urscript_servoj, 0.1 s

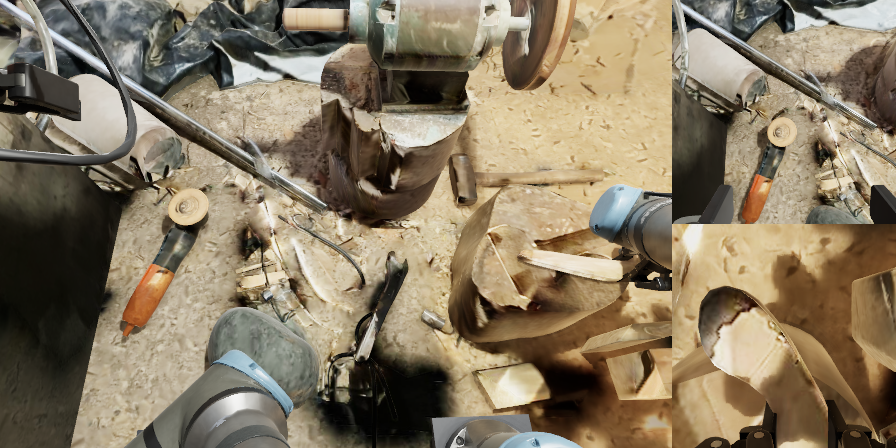R joints -119 -104 -128 -38 92 62, 325 -567 201, -1 0 -100, -100 2 1, 33. L joints -47 -54 -110 -85 73 41, 375 299 620, 48 1 -88, -3 -100 -3, 88. Camera 79 4 942, 44 -2 -90, -4 -100 1
servoj([-2.0754, -1.8136, -2.2350, -0.6650, 1.5989, 1.0778]) # right
rq_move(160) # right
servoj([-0.8183, -0.9370, -1.9136, -1.4775, 1.2740, 0.7219]) # left
rq_move(0) # left

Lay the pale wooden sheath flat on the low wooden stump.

servoj([-2.0743, -1.8123, -2.2316, -0.6695, 1.5989, 1.0788]) # right
rq_move(75) # right
